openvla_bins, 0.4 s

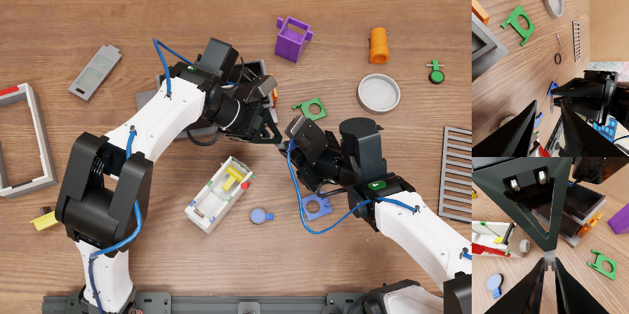R 101 -15 843, -65 -27 71, 58 -78 24, 15. L 68 -38 836, 75 38 54, 54 11 -83, 36. Camera 895, 1 -31 -95

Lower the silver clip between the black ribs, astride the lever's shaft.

128 128 128 128 128 128 0 129 128 128 128 128 128 97
